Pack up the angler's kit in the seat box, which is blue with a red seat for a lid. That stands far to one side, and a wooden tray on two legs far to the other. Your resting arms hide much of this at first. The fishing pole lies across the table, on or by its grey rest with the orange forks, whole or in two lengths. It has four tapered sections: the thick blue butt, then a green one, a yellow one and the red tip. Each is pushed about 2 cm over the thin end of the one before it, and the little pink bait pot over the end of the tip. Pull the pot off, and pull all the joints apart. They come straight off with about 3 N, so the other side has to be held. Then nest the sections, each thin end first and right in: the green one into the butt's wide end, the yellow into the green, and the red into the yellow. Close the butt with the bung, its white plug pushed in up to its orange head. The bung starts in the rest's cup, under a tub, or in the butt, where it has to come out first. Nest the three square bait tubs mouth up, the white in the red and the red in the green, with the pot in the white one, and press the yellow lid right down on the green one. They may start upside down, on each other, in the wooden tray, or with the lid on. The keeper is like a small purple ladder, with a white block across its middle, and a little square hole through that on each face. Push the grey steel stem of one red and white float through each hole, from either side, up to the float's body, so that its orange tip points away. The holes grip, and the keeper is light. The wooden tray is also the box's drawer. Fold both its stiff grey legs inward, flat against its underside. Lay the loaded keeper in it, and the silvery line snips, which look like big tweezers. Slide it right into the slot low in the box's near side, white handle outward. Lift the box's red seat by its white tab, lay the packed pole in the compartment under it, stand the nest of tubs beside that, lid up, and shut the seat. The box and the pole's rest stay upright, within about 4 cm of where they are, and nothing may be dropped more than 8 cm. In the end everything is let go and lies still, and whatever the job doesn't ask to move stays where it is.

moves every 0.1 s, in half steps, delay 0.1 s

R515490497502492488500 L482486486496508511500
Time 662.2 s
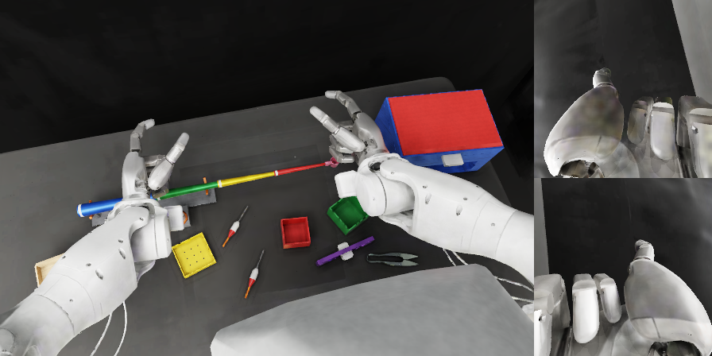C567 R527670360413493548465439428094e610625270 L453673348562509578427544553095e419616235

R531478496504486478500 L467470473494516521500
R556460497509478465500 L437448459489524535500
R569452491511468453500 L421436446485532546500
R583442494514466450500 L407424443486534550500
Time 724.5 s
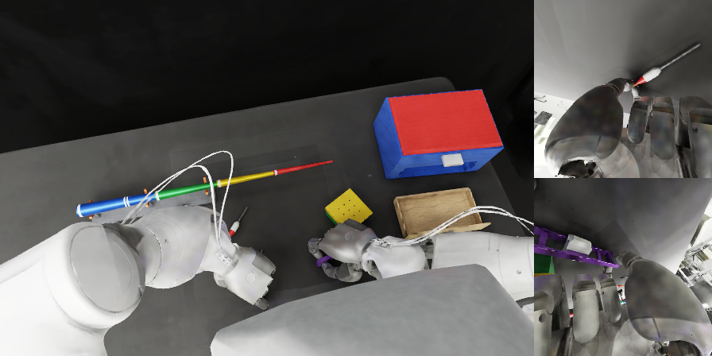C567 R530714294475596490539501408006e615615272 L492716277500600500595500468001e451597264

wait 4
R500484500 L498474500
R500470500 L498450500
R500466502 L490436510492472500500
R500466502 L483432515484448499500
R502480502 L476434518480438500500
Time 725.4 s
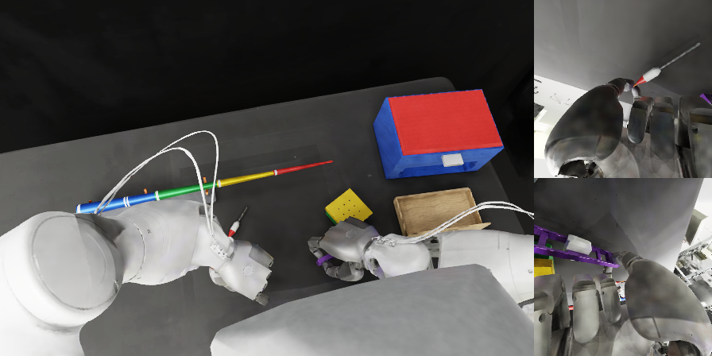C567 R530708294475596490540500408006e618612271 L491705278501600495598498482001e446589263

R502496502 L476436518478434500500
R498480500500494508497 L476436518480434500500
R496456497502486519497 L477436516480434500500e457448471
R493426496506476534497 L476438518478432500500e458448467
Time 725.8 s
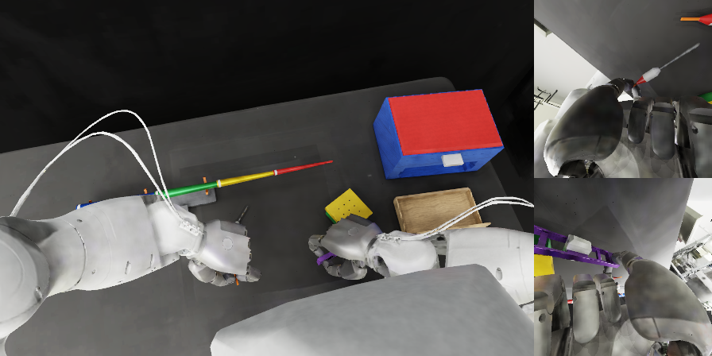C567 R529702293469594489545504411006e621609269 L486689282509597479592500538001e434577257

R489404494508468542497 L476438518478434500500
R469412482515460540497 L477436516480434500500
R449428470519452536497 L476436518480432500500
R429448456525448529497 L476436518478432498500
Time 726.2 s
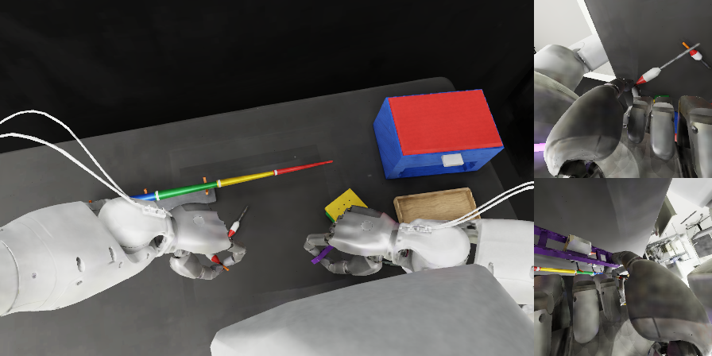C567 R524685290448584485563525426006e626606266 L482677285521594471566508574001e425568249

R418466449528446524497 L477436516478434498500
R409476443529444520497 L477434516478434500500
R408480441531446518497 L478436518478434500500
R406480439531444520497 L476440518475436493500
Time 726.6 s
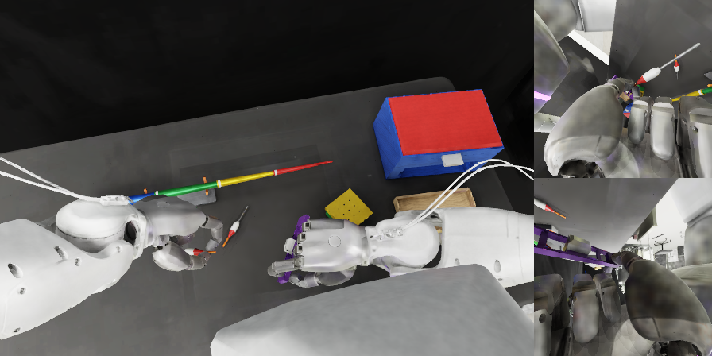C567 R506678279441578479579550464006e615608274 L477663289537588470521523595001e417560237

R406480441531444518497 L474446517472438488500
R410480441529448518497 L474462519466446477500
R413480444529448518497 L473472521464452466500
R435486457522462512497 L472486519461462458500
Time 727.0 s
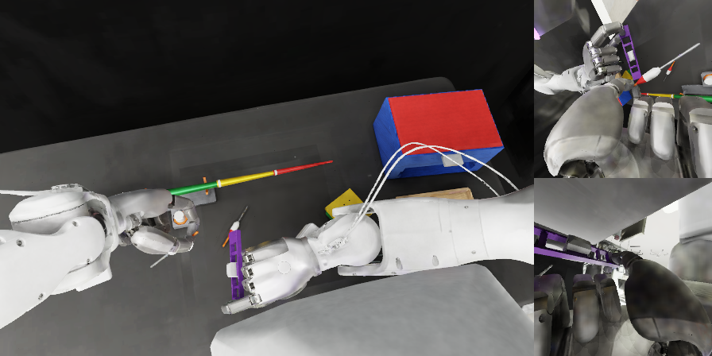C567 R486674267441576473576564510006e597611282 L471654293561574472484546587001e412559228

R453488470515474509497 L469496521463468450500
R478494486507486505497 L470502519463468448500
R493498496 L472504519461470450500
L472504519461470448500
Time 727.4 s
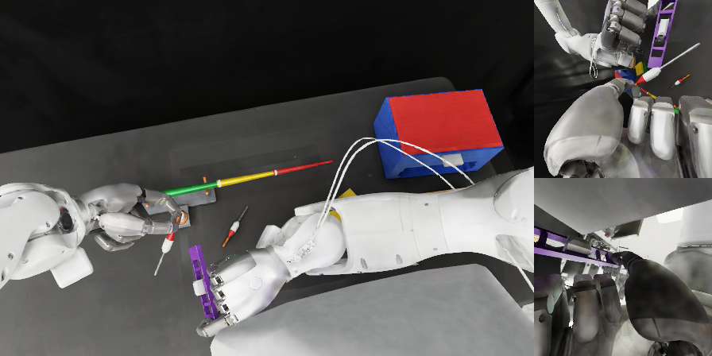C567 R478672262441575470570566529006e587611285 L465652298589537475487574566001e409567229

L472504519463470448500
Re493486505 L472504517463470450500
Re493486505 L474502517461470450500
L483510515465472452500
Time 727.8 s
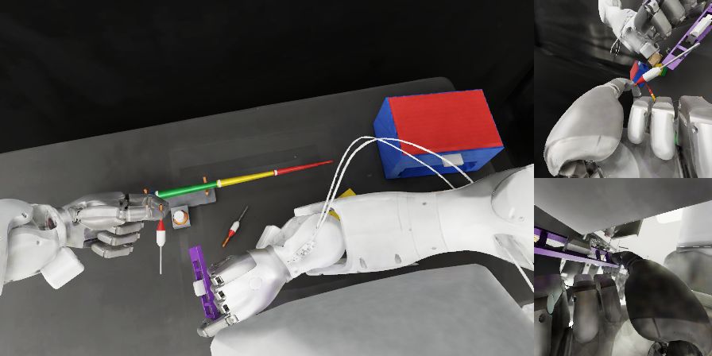C567 R478672262441575470569566529006e586610286 L457652303599489497511592537001e410578233

L491518513468476455500
L516528501482488476500e502542502
L536536491e498534498
L520522494
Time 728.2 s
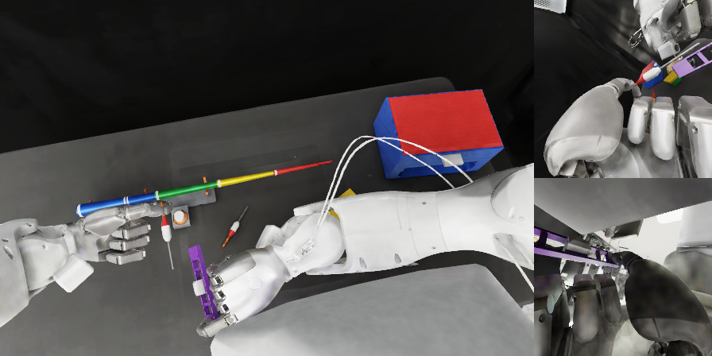C567 R478672262441575470569566529006e586610286 L459657304595471511526593527001e411585235

L507506497
hold
hold
L508508500506494501500
L515516497510488500500
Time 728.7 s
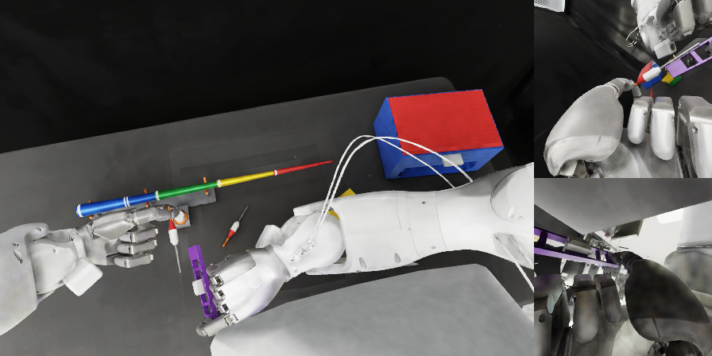C567 R478672262441575470569566529006e586609286 L461659304595471511525593528001e411587235

L516518493506492499500
L518516493
L511508496
L502502498
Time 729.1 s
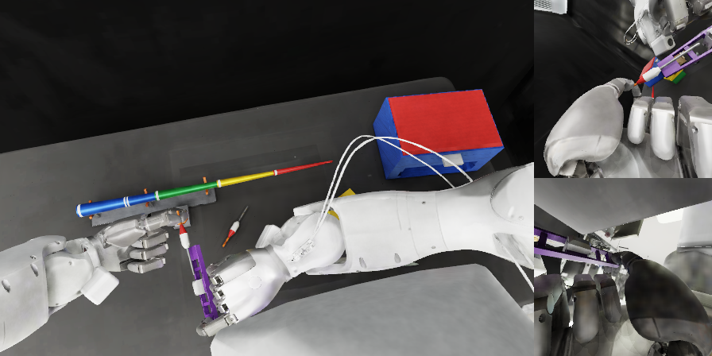C567 R478672262441575470569566529006e586609286 L464662303594470515524592532001e410589235

hold
hold
L504502493
L507502487
L505502487
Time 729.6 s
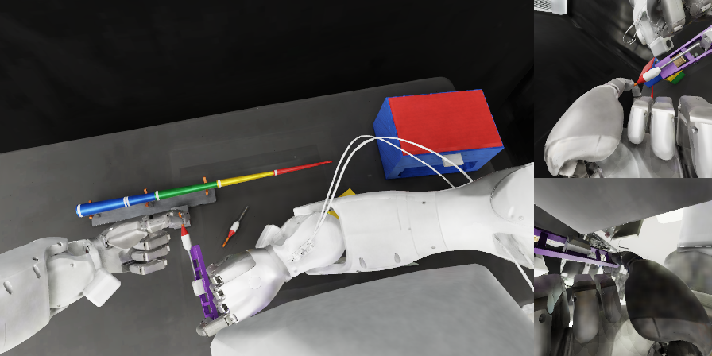C567 R478672262441575470569566529006e586609286 L465662302594470515524592532001e410590235

L503504486
L503504482
L507506475
L507506473
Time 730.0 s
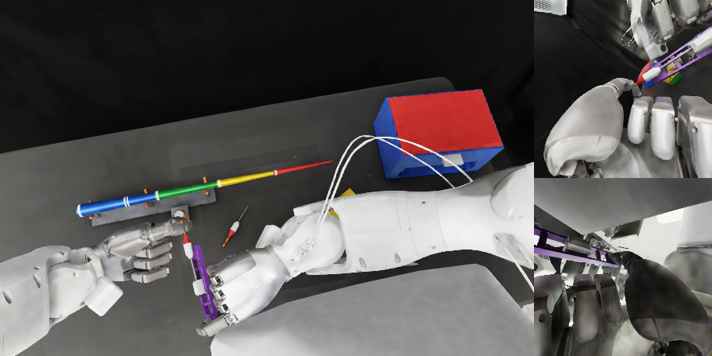C567 R478672262441575470569566529006e586609286 L466663299594470514524592532001e409589233

L507506473
L503504484
L499502496
hold
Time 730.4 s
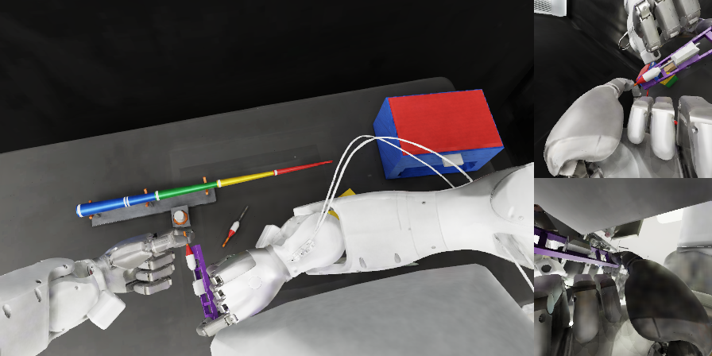C567 R478672262441575470569566529006e585609286 L467664295594470515524592532001e408589231

hold
R500500498502502490497 L500500498496498511500
R502498498505504483497 L500502498494496521500
R502496500507506475497 L499498504492492531500
R502496500508506469497 L499500504490490539500
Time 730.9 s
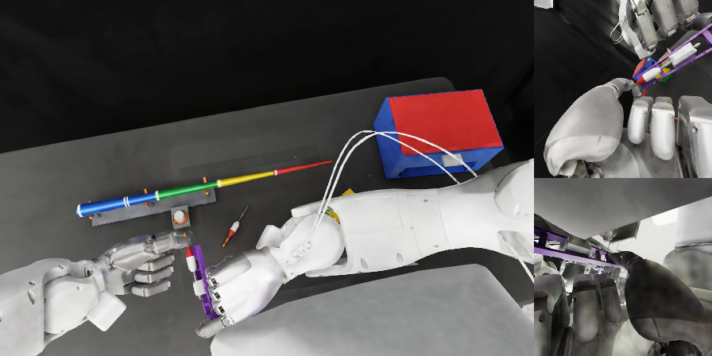C567 R478672261448581473576558528006e585606287 L468664294597482517512595529001e407585229

R500496502509504475497e480454510 L497498504490492539500
R500496500508504481497e478460508 L497496504488492540500
R500498500504502491497 L497496504490490541500
L499496504490490541500
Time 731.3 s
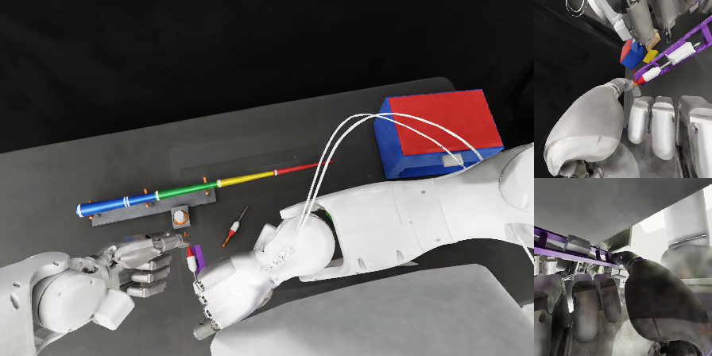C567 R479671262462590479586543528006e582598288 L467665294596514524481596520001e406575225

L499498504488492540500
L499498504488492538500
L500498502492494531500e512476513
L502498500493496523500
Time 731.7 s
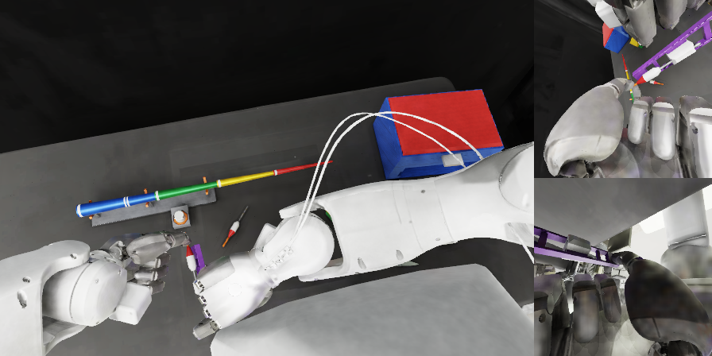C567 R478671262462590479586543528006e582598288 L467665294585546527450586509001e408566225

L501498494497498514500
L501498486
Re491488502 L502502482
Re491488502 L503504482
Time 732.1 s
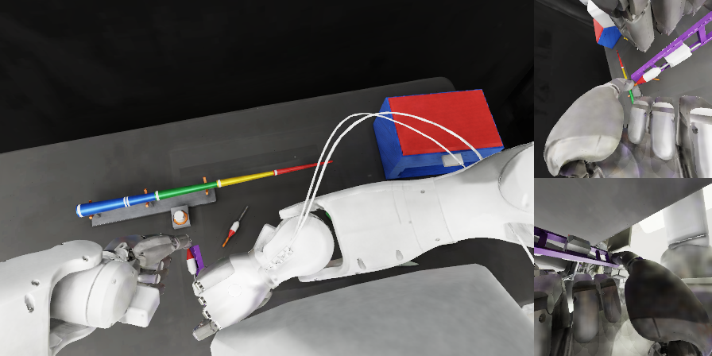C567 R478671261462590479586543528006e582598288 L467664293582551528445583508001e409564226

L503504484
L502502488
L501500494
hold
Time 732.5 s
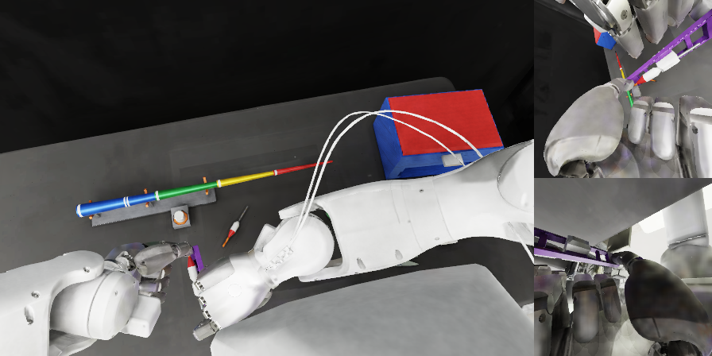C567 R479671261462590479586543528006e581597289 L468665290581551528445583508001e408565224

hold
hold
hold
L498500500498500500514
L498498502500500500513
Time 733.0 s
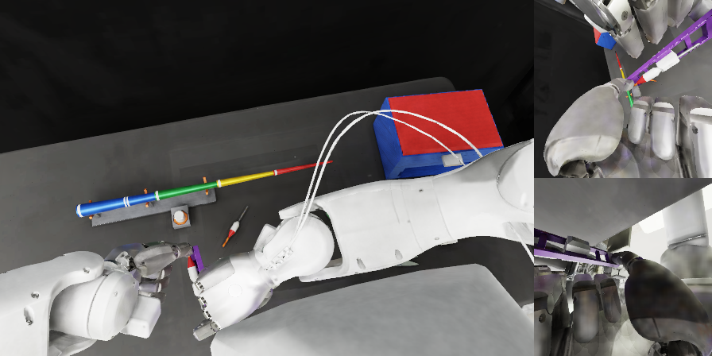C567 R479671261462590479586543528006e581596289 L468665290581551528445583508002e408565224

L498498502500500500507
hold
L484494507502502502500
L471490513501502504500
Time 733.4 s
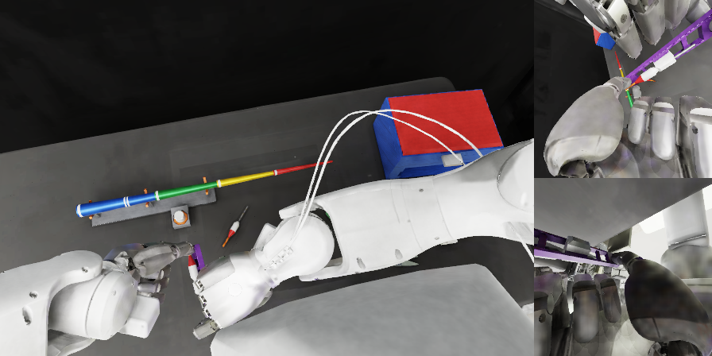C567 R479671262462590480586543528006e581596289 L467665290582551527445583508010e408565225

L493530525504512521500
L518572534509520536500
R520496512491512502497 L533592531508524542507
R540490526480522506497 L535596531508526544507
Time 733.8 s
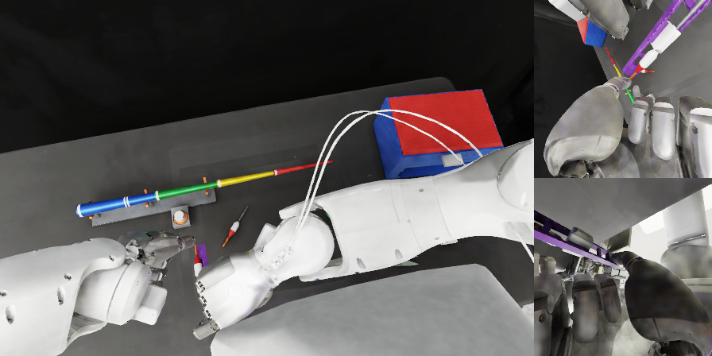C567 R479671262461590479586543526007e583597288 L466674295573565522431571517012e415566236

R568484550469538510497 L539598530508528544506
R590480562461550513497 L539598532508528542500
R600480571457556514497 L537594530506526542500
R603478569457556514497 L536588525506524540500
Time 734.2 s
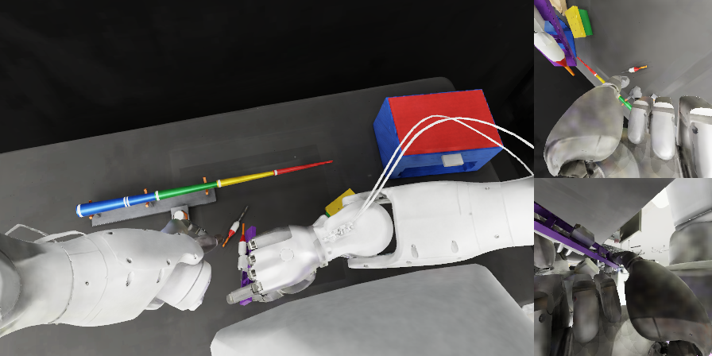C567 R495667272446579471584553488007e603599282 L473695303551585514417543536018e435576257

R603478569455556513497 L529564520507518528500
R601478569455554513497 L522542512502512519500
R599480566459552512497 L509520508502506511500
R597480564459552512497 L506504503
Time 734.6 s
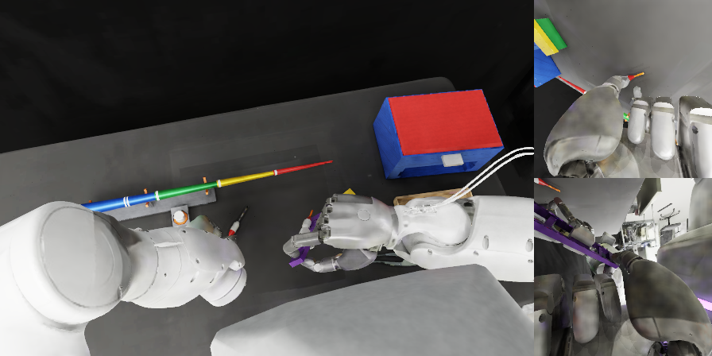C567 R516662287427563473563548439007e625600268 L478707307535593512415526546018e451586265

R574486547467540510497
R551490532478528506497
R526494515489514502497
R507500504
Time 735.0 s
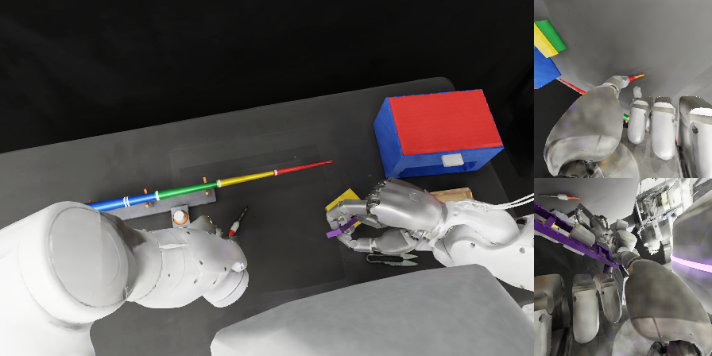C567 R530659296417553482541536416007e635599257 L478707307534593512415525547018e452586265

hold
hold
L500520502
L499540504500500498500
L500538498
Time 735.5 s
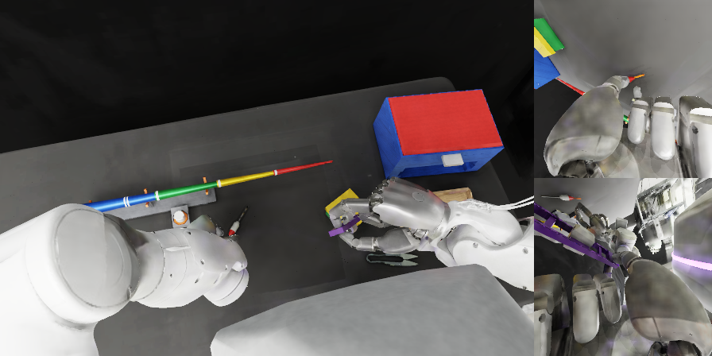C567 R531659296417553482540535416007e635599256 L478710308535593513415525547018e452589265

L500528498
L500518498498500500486
L500512498498500500486
L500504500500500500492
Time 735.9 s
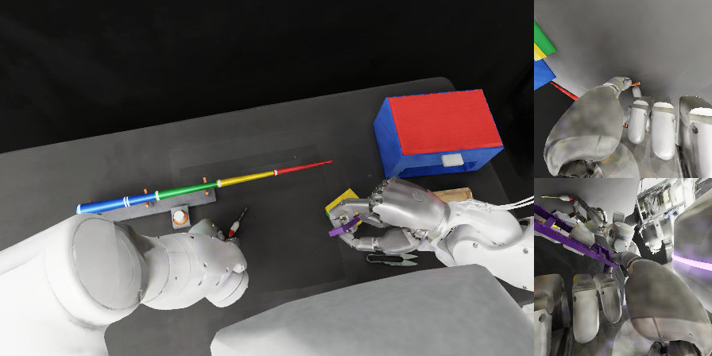C567 R531659296417553482540535416007e635599256 L478715307535593513415526547006e453594265

L500502498e491506496
Le491504496
hold
hold
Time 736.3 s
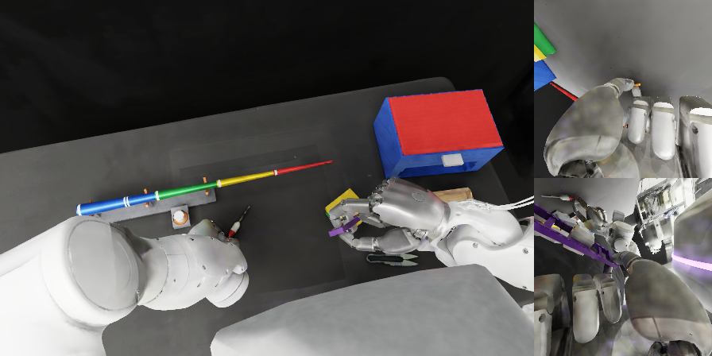C567 R531659296417553482540535416007e635599256 L478715307535593513416526547001e452594265

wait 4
R498484508498504512497 L498476500
R499466516495508526497 L498454498
R499450524490514539497 L476432485513520496500
R499438528487520546497 L456420465524538491500
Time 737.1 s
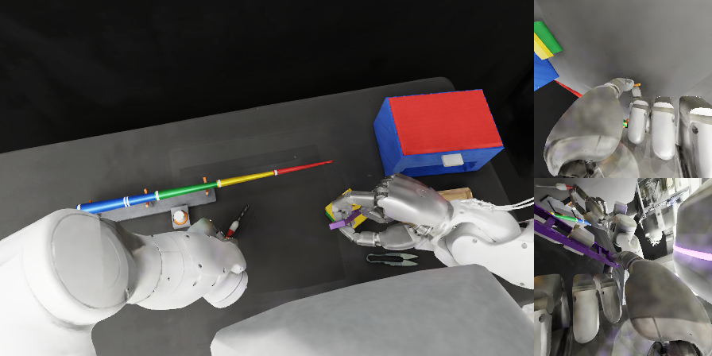C567 R530652300408536486528538412007e635602256 L477707305537592513419525554001e446587263

R498430530486522552497 L443412458533546488500
R498426532485522556497e503634413 L443406458539550487500
R507420538479528567497e486660393 L462394474549540489500
R514402552476536581497e465672389 L482382490555530488500
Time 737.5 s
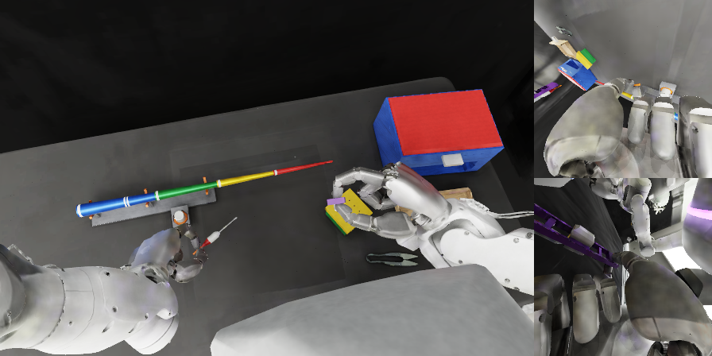C567 R527640303401511492512538408007e634613251 L467689297549584521442514581001e430577254

R526392564472542590497e444672391 L505382507558520487500
R535390570469546594497e423660403 L510370520566510486500e360568322
R538398567468544590497e405640422 L513352529574508486500e390588323
R517422546476532573497e396604457 L508342532580506487500e422596336
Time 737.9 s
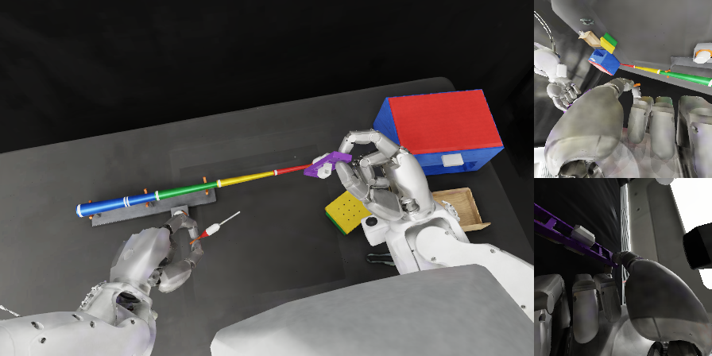C567 R528620313410460515475521406007e623637240 L471669298561568540455489589001e410581233

R499428535485522558497 L509352536582500488500e461618368
R496430530486518552497 L517378536576494486500e497638404
R497446524490514539497 L540404547575490482500e539686434
R496458520492512531497e407538484 L554412559582484477500e597740442
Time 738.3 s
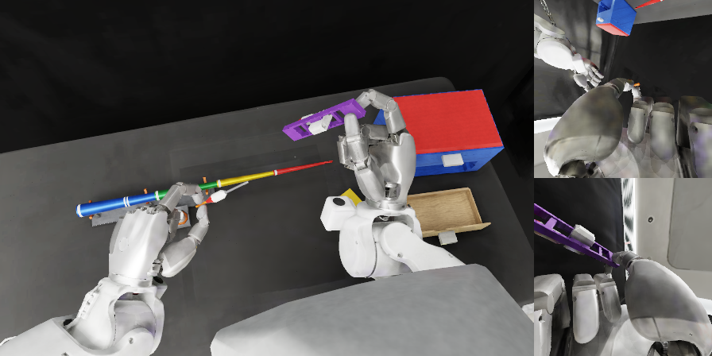C567 R528605321438430535456494411007e603653235 L477643305568537563454453576001e404603213

R500478510497506516497e432528474 L561430571576478476500e640748462
L556446580571470473500e686740475
L539474573543472480500e667676488
Re476510479 L533498551513486488500e614590502
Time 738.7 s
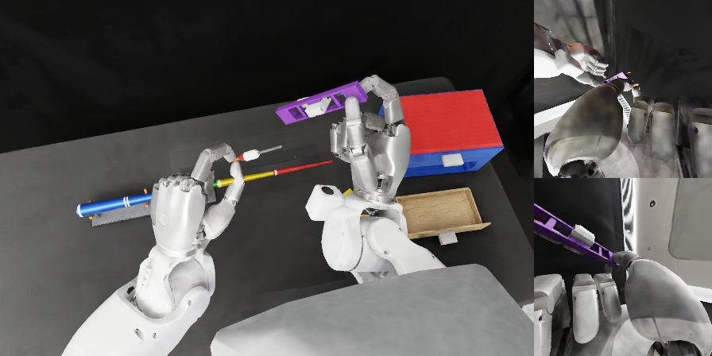C567 R528601322446425539453488412007e592658233 L490630317564499576443432547001e422635211

Re476510479 L520498522
L506496503
hold
hold
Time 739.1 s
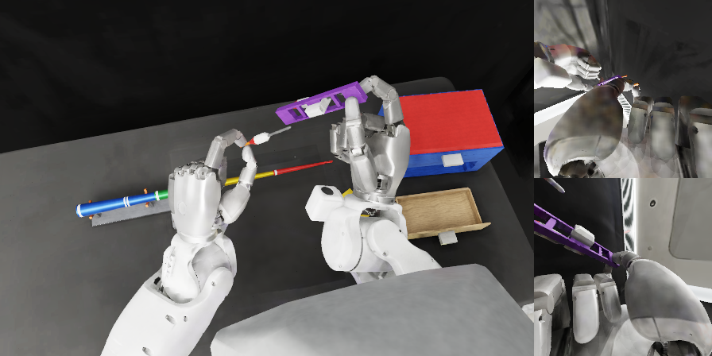C567 R528601322446425539453488412007e590659231 L493630322562494579439433543001e434645211

hold
hold
hold
hold
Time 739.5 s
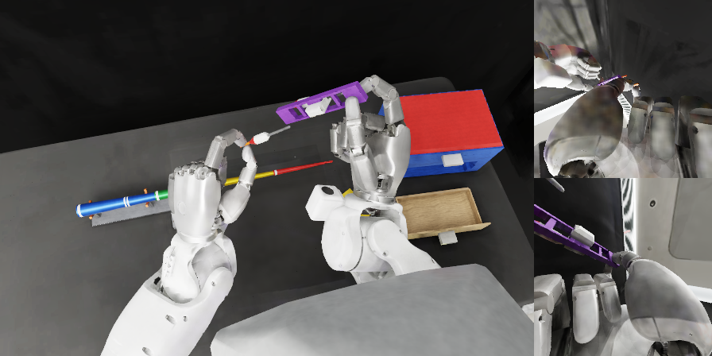C567 R528601322446425539453488412007e590659230 L493630322562494579439433543001e434645211

hold
hold
L509498516505502505500
L516496532510506510500
L519492530507506507500
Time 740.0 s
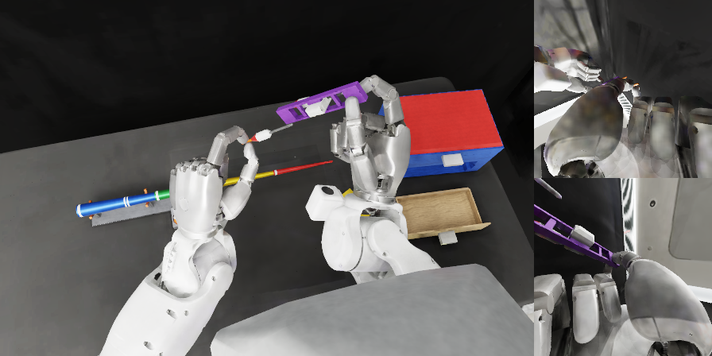C567 R528601322446425539453488412007e589659230 L494630324563494577442430542001e435645213

L518490522e544520507
L512494511e538522493
L506502501
hold
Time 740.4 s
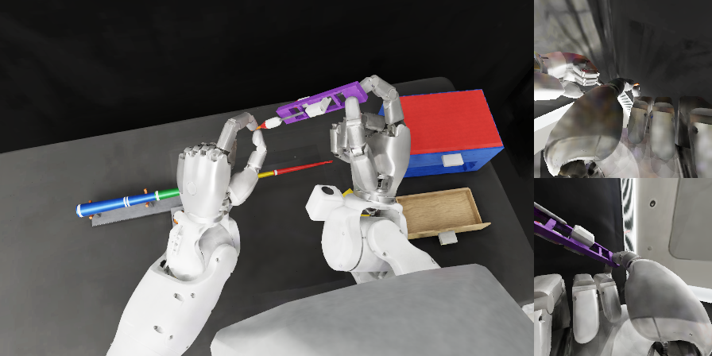C567 R528601322446425539453488412007e589659230 L497629328565494576444428542001e441647216

hold
L503498496
L507496495
L505500497e518512489
Le518510491
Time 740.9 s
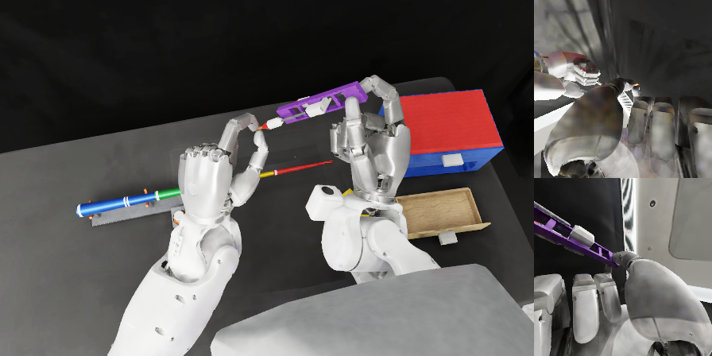C567 R528601322446425539453488412007e589659230 L498628328564494576444428541001e441647216

hold
hold
hold
hold
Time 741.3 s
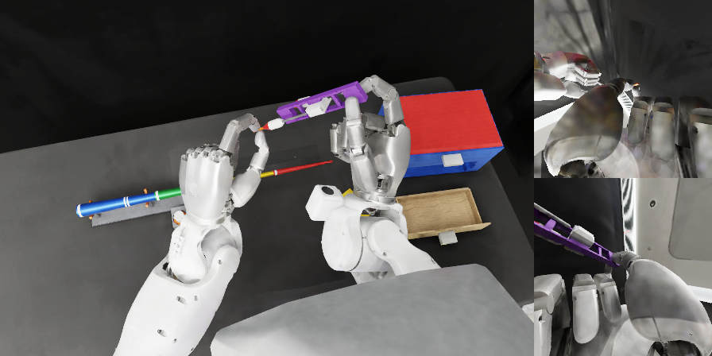C567 R528601322446425539453488412007e589659230 L498628327565494576444428542001e443648215

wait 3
L504496499
L509490498
L513486496
L515484497e531516488
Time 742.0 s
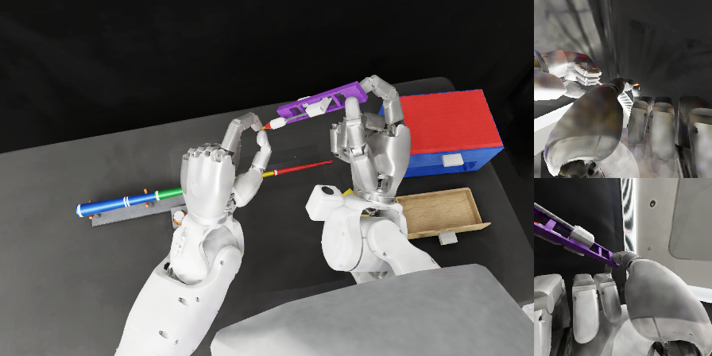C567 R528601322446425539453488412007e589659230 L499627327565494576444428542001e444649214

L518480493e536518485
L520480490
L520476492
L520476492
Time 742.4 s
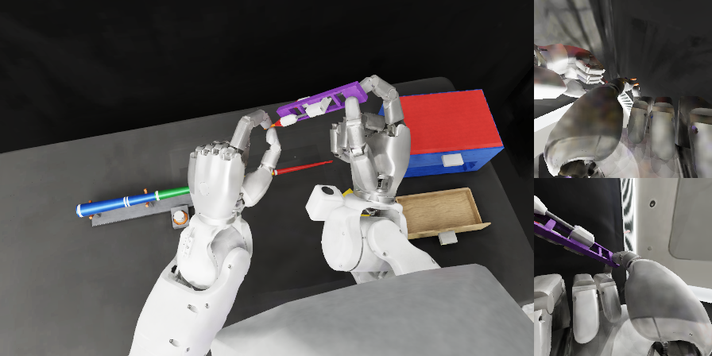C567 R528601322446425539453488412007e589659230 L503623326564494576444428542001e448651212

L518480493
L515484495
L509490496
L502496498
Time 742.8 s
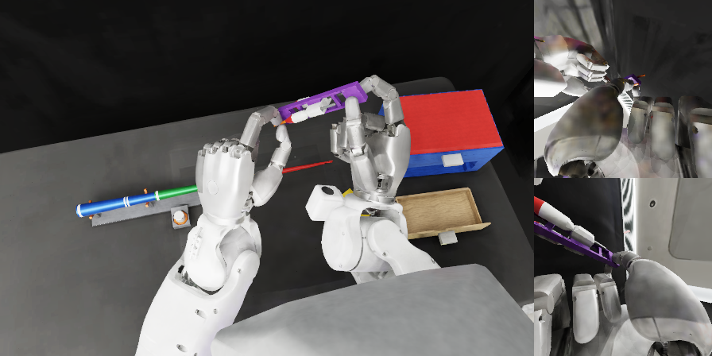C567 R528601322446425539453488412007e589659230 L506619325564494576444429542001e449651212

hold
hold
L498500498502500500514
L496502497502500500513
Re480506486 L496500497502500500507
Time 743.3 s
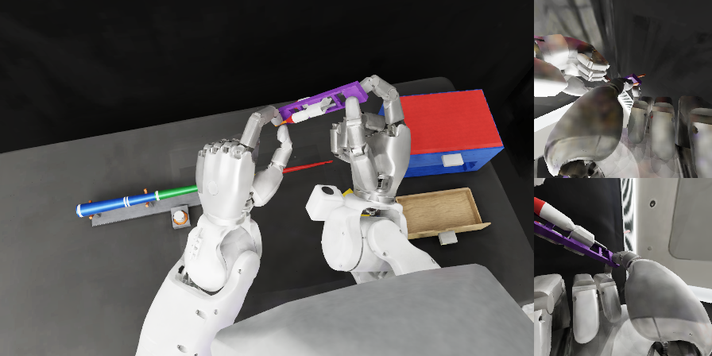C567 R528601322446425539453488412007e589659230 L506619324564494576444428541010e449651212

Re480506486
L481512492
L465524483498500500500
Re470508478 L448556484485492495500
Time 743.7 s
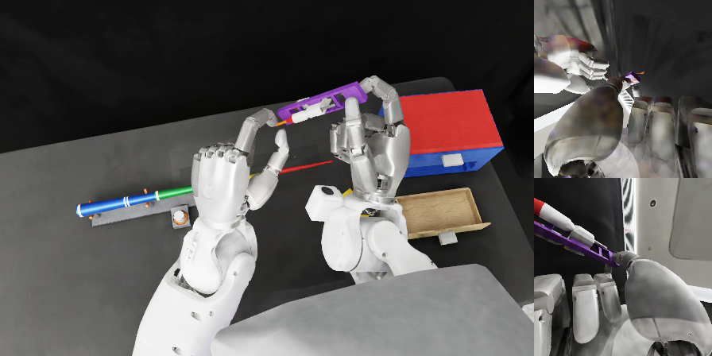C567 R528601322446425539453488412007e588659228 L503621323565493576444428541011e448651210

Re465508473 L441582490471484492500
R512528500497498485497 L438596494465482491506
R526550501496494469497 L438602494463482489506
R538572501493490452497 L438604496462480488507
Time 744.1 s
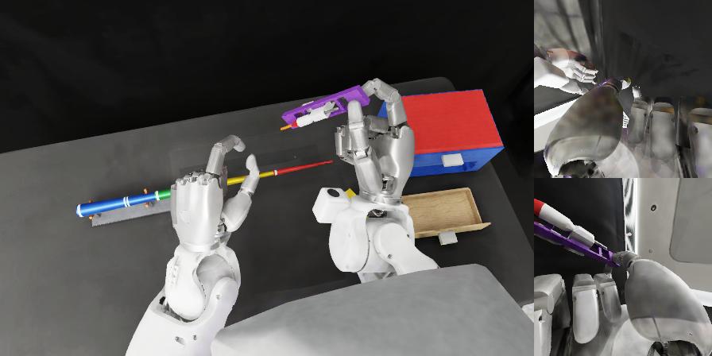C567 R530605323440430539454490412007e591659225 L491638321556506583435441548014e445652200

R544586503493488444497 L438604496461480490505
R551600502494486438497 L438602496462480488505
R555606501493484431497 L438602496462480488500
R555610501492484429497 L438602496463480489505
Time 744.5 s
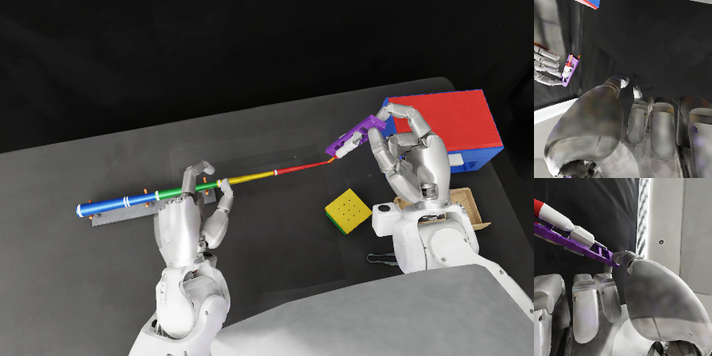C567 R541623323414463534461504408007e615649223 L477660320544527586423462552021e445652193

R557612501492486429497 L436604494463480489500
R555610501491486431497 L438602494462480488506
R557612501492484429497 L438602496462480488500
R557610501491484431497 L444592497465482489505
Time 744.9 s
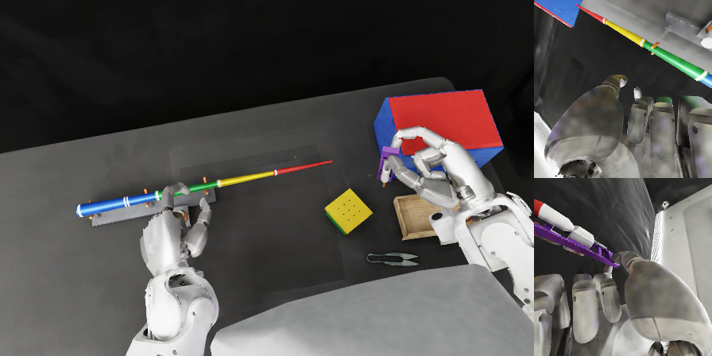C567 R553645324404513525477516404007e633632224 L463683319534548581413483547027e446652192

R557610501489486431497 L447584498467484491500
R557610501491486431497 L460568498475486493500
R556610503491484431497 L470550498483490495500
R556610503491486431497 L484526499491496496500
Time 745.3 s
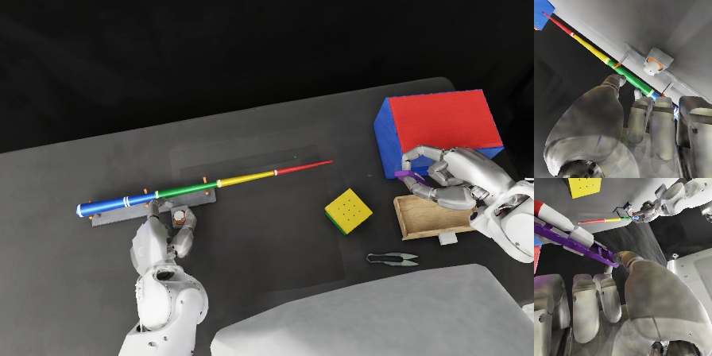C567 R568671324425565510500515401007e639619231 L452701319529563572408499538031e447653195

R556608505493486431497e493500527 L496506501
R550600504492488435497e487512526 Le523508496
R544586507495490442497 Le528508493
R534574505495490454497
